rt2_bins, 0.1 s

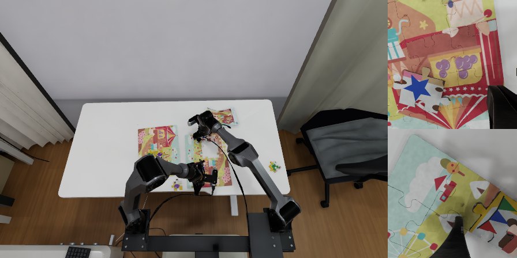R 448 0 22, 5 3 -100, 58 -82 1, 67. L 178 20 45, 10 -16 -98, -98 13 -12, 0. Camera -142 33 1144, 50 2 -87, -1 -100 -2

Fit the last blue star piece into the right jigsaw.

0 116 128 130 125 134 117 82 128 128 128 128 128 128 255
